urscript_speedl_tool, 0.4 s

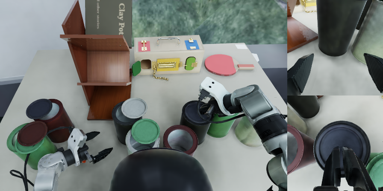R 168 517 376, -52 77 37, 60 2 80, 6. L -153 600 318, 77 26 59, 63 -11 -77, 81. Camera 674, -2 76 65, 100 3 0

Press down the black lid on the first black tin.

speedl(in_tool([-0.006, 0.014, 0.007, 0.00, 0.00, 0.00]), a=5) # right
rq_move(237) # right
speedl(in_tool([0.000, 0.000, 0.000, 0.00, 0.00, 0.00]), a=5) # left
rq_move(0) # left
